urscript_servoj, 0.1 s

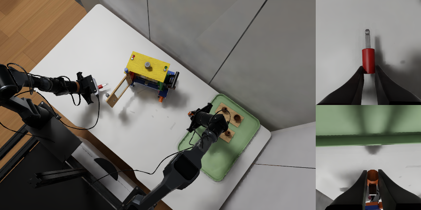R joints -5 136 -102 30 65 72, 463 -237 48, 1 47 -88, -100 1 -1, 17. L joints -16 97 -19 14 -12 -3, 261 217 46, 45 -20 -87, -46 -89 -3, 17. Camera 204 -239 1191, 16 14 -98, 64 -77 0
servoj([-0.0933, 2.3721, -1.7837, 0.5237, 1.1258, 1.2513]) # right
rq_move(212) # right
servoj([-0.2871, 1.6879, -0.3365, 0.2494, -0.2137, -0.0571]) # left
rq_move(211) # left

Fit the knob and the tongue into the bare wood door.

servoj([-0.0336, 2.2743, -1.7280, 0.5272, 1.1364, 1.3153]) # right
rq_move(255) # right
servoj([-0.2532, 1.6541, -0.3930, 0.2415, -0.0419, 0.0879]) # left
rq_move(255) # left
